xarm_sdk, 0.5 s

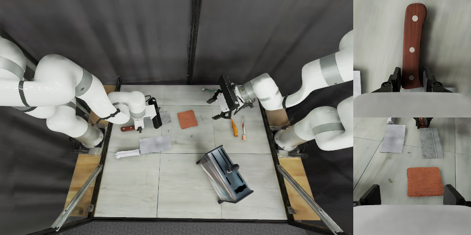R 115 -109 150, -16 75 -64, 98 22 0, 88. L 76 289 17, -3 17 -99, 96 28 2, 35. Camera -276 66 880, 43 0 -90, 1 -100 0
right.set_servo_cartesian([114.7, -108.8, 149.9, 179.6, -49.9, 102.9])
right.set_gripper_position(845)
left.set_servo_cartesian([76.0, 288.8, 17.0, 179.0, -9.8, 106.3])
left.set_gripper_position(340)

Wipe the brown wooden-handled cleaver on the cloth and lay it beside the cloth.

right.set_servo_cartesian([114.8, -108.8, 149.7, 179.7, -49.9, 102.9])
right.set_gripper_position(850)
left.set_servo_cartesian([76.0, 288.6, 26.2, 179.0, -9.6, 106.3])
left.set_gripper_position(507)
